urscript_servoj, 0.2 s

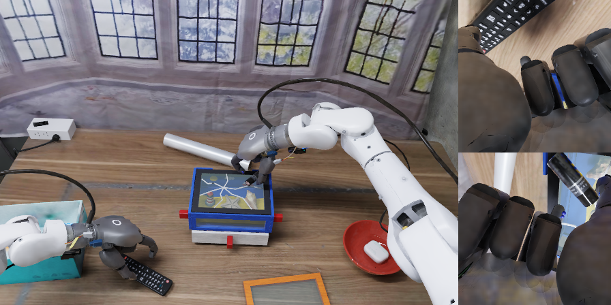R joints 6 -22 -47 -51 -57 53 32, 670 -53 160, 13 -12 -98, -70 -72 0, 42, tips -52 -135 237, -48 -190 237, -17 -140 136, 2 -141 135, 18 -144 125. L joints 41 67 32 -89 28 -42 -15, 458 225 59, -8 -15 -99, 87 -49 0, 56, tips -66 132 230, -65 199 229, -28 144 137, -6 148 132, 11 152 128. Camera -40 31 918, 72 -2 -69, 0 -100 3
servoj([0.1079, -0.3873, -0.8278, -0.8840, -0.9963, 0.9201, 0.5635]) # right
rq_move(140) # right
set_thumb([-0.052, -0.135, 0.237]) # right
set_index([-0.048, -0.190, 0.237]) # right
set_middle([-0.017, -0.140, 0.136]) # right
set_ring([0.002, -0.141, 0.135]) # right
set_little([0.018, -0.144, 0.125]) # right
servoj([0.7136, 1.1669, 0.5582, -1.5490, 0.4918, -0.7308, -0.2616]) # left
rq_move(106) # left
set_thumb([-0.066, 0.132, 0.230]) # left
set_index([-0.065, 0.199, 0.229]) # left
set_middle([-0.028, 0.144, 0.137]) # left
set_ring([-0.006, 0.148, 0.132]) # left
set_little([0.011, 0.152, 0.128]) # left

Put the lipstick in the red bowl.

servoj([0.1158, -0.3804, -0.8399, -0.8548, -1.0105, 0.9284, 0.5387]) # right
rq_move(143) # right
rq_move(102) # left
set_index([-0.065, 0.198, 0.229]) # left
